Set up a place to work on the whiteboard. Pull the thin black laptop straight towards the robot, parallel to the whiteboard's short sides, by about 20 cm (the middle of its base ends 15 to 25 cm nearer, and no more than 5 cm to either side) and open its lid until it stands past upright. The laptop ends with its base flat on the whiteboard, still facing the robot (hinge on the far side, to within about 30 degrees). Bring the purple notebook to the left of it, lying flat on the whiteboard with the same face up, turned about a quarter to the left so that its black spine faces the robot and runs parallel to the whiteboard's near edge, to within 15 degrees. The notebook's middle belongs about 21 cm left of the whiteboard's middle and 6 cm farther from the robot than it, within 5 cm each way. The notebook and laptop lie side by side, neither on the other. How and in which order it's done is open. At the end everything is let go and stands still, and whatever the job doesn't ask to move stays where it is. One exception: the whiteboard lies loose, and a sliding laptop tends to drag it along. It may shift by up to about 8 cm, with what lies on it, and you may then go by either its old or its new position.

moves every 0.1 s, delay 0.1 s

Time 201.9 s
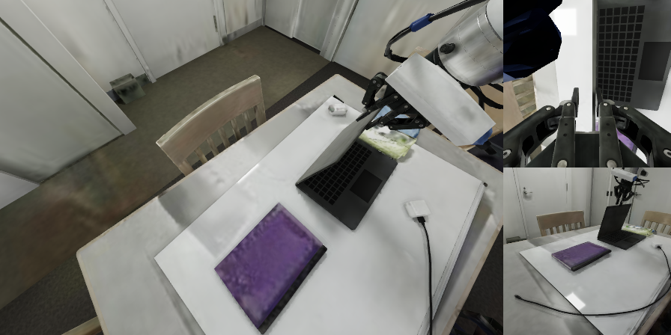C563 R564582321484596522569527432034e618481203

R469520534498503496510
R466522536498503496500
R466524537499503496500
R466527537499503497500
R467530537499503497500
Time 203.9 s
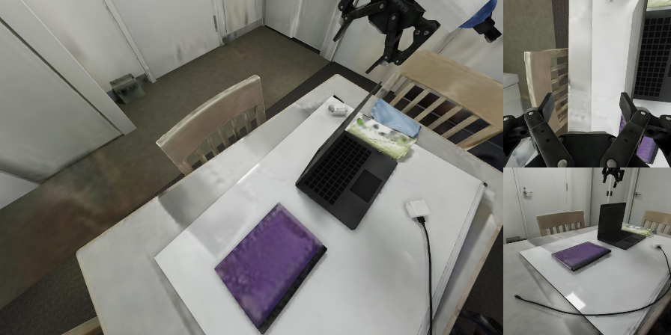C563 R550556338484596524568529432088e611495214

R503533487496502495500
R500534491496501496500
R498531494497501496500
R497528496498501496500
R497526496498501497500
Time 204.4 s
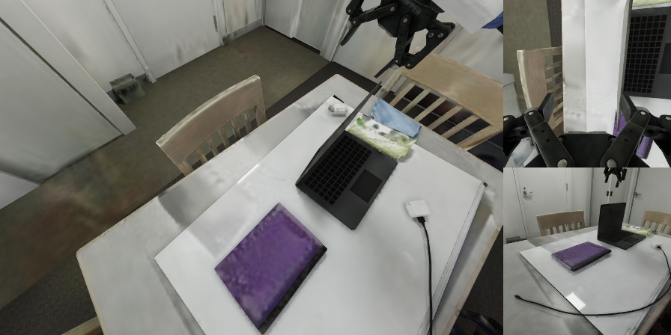C563 R551558336485596522568527431088e612491212

R497526496498501497500
R497526496498501497500
R497526496498501497500
R497526497498501497500
R496523498499501497500
R495517501
R495512503
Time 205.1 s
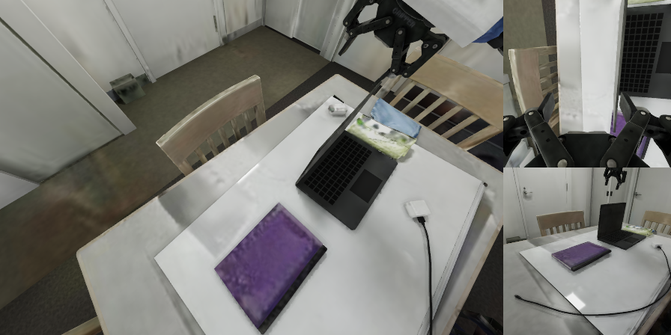C563 R551562334486597520569524431088e612492212

R496510504
R496510505
R496510505
R496510505
R496510505
R496510505
R496509504
R497507504
R498503503
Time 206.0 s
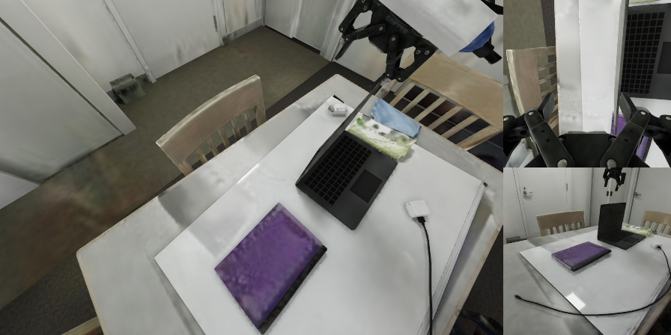C563 R550564334487597520568524431088e611492212

R500500503
R500499503
R500499503
R500499503
R499499503
R499499502
R499499502
R499499502
R499499502
R499499502
R501511493497498499500
R503523485494495499500
R506535476491493499500
R506533475491492499500
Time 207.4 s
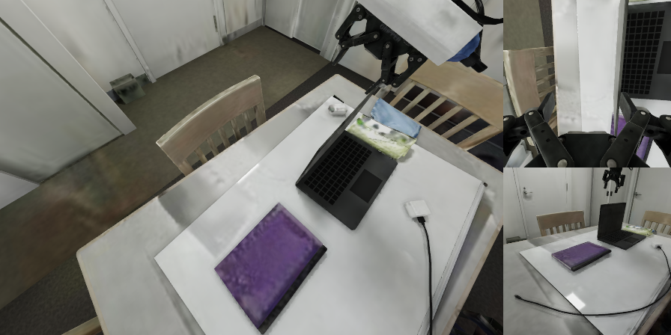C563 R551569333489598518569521431088e610493213

R504536480493494500500
R501539486495495502500
R500539491496496503500
R498541494497496503500
R496541497498497503500
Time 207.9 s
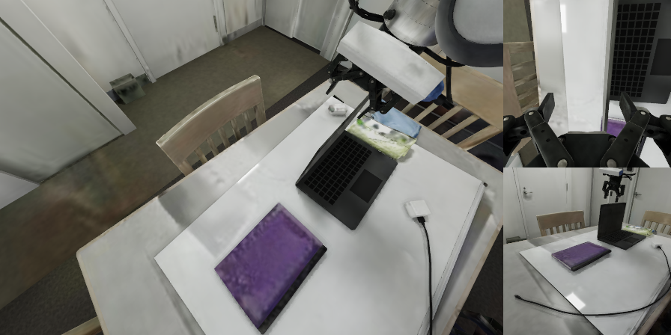C563 R552583329491599513571515432088e610496214

R490528503498497504500
R484516508498497504500
R478506514499497504500
R474500520499497504500
R473501521498498503500
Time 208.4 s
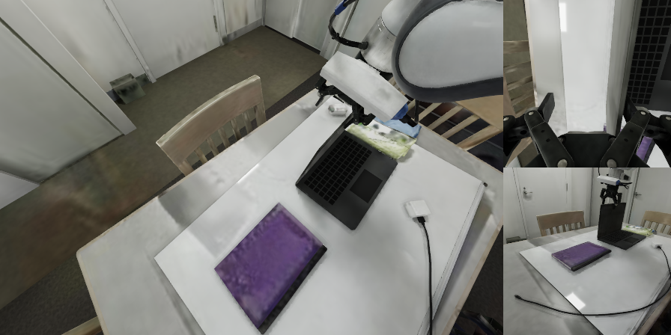C563 R548591332490599514572517433088e607503218

R472503522497498502500
R471506523498498503500
R471507524498499503500
R473508521499500503500
R477508518501500504500
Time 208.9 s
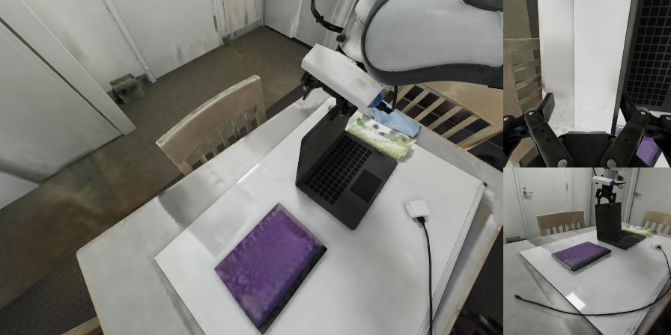C563 R542594338491599510573514433088e604518224

R480501517503500505500
R487493511502500504500e498548508
R494492505500500503500e500534505
R495493501e501525504
R494496498499497502500
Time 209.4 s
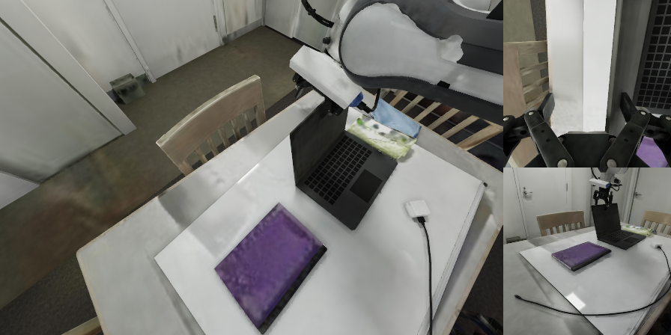C563 R538594343489598514571518432088e601533227

R495499497498497502500
R496500497498497503500
R497499496497497503500
R498499496497498503500
R498499495497498503500
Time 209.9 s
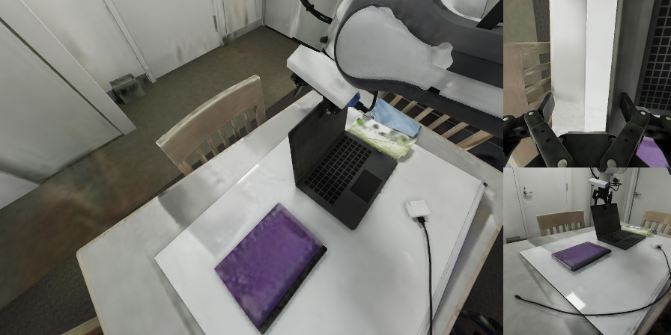C563 R537594343490598516572518433088e601535227

R498499495497498503500
R498499495497498503500
R498499495497498503500
R498499495497498503500
R500499497497498503500
R502500499498498502500
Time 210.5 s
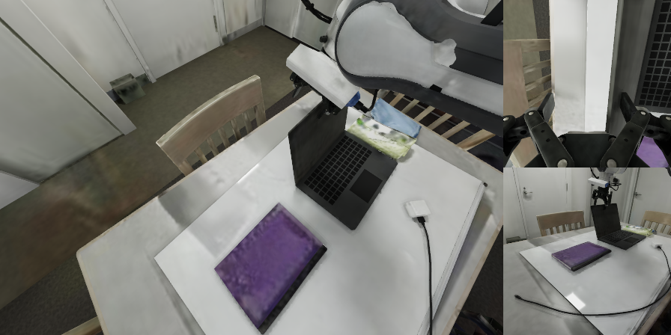C563 R536594342488598514572518433088e601536227

R504500500
R504501501
R503500500
R503500500
R503500500
R502498502501499502500
R504496500502499504500
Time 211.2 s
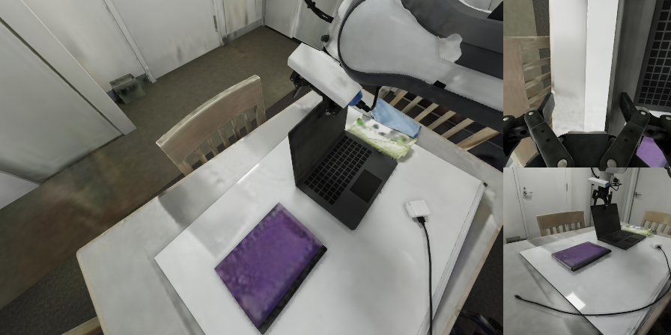C563 R536594342487598513572519433088e603538228

R506495498503499504500e497431483
R509492495506498508500e499401473
R510481490510497511500e500365459
R507471482514496514500e498334444
R508459476516496514500e493312431
